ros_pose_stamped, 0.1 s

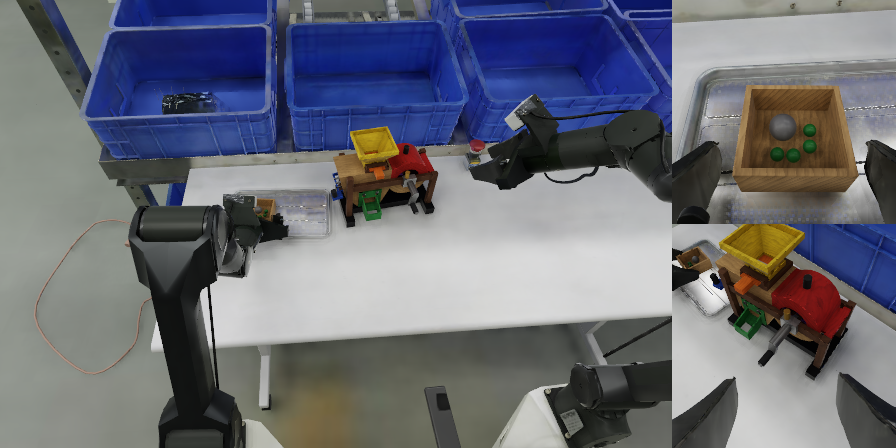R 357 -193 251, 56 53 -64, 68 -73 0, 59. L 469 240 21, 85 -14 -50, -16 -99 0, 86. Camera -137 126 733, 62 -7 -78, -11 -99 0
right_pose: {position: {x: 0.3568, y: -0.1934, z: 0.2507}, orientation: {x: -0.842, y: -0.332, z: -0.395, w: 0.158}}
right_gripper: {position: 0.0586}
left_pose: {position: {x: 0.4692, y: 0.2404, z: 0.0212}, orientation: {x: 0.863, y: -0.070, z: 0.498, w: 0.041}}
left_gripper: {position: 0.0858}

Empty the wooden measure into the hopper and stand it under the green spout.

right_pose: {position: {x: 0.3567, y: -0.1934, z: 0.2505}, orientation: {x: -0.842, y: -0.332, z: -0.395, w: 0.159}}
right_gripper: {position: 0.0596}
left_pose: {position: {x: 0.4691, y: 0.2403, z: 0.0215}, orientation: {x: 0.863, y: -0.070, z: 0.499, w: 0.041}}
left_gripper: {position: 0.0823}
